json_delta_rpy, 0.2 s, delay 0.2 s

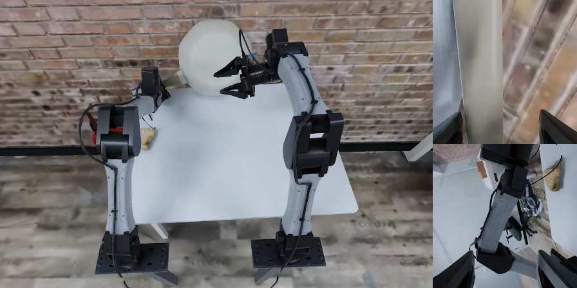R 420 -53 294, 7 95 -30, -24 -28 -93, 55. L 663 201 64, 87 6 -50, 44 36 82, 64. Camera -138 -33 829, 54 0 -84, -3 -100 -2

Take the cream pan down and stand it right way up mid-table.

{}
